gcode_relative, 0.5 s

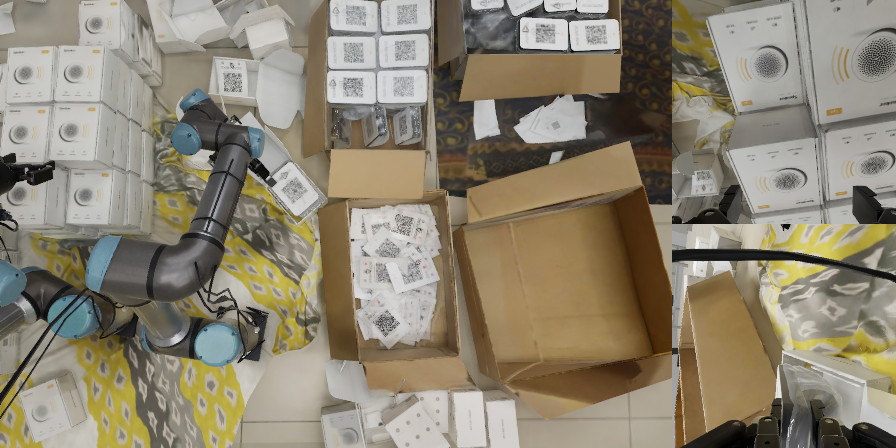R 473 -237 156, -47 -68 -56, 28 49 -83, 25. L 375 263 441, 49 1 -87, 1 100 2, 88. Camera 250 -476 1529, 10 2 -100, 18 -98 0

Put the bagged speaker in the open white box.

T1 G91 G1 X-3.4 Y-5.7 Z-16.8 A-0.9 B0.6 C-0.3 S0.0
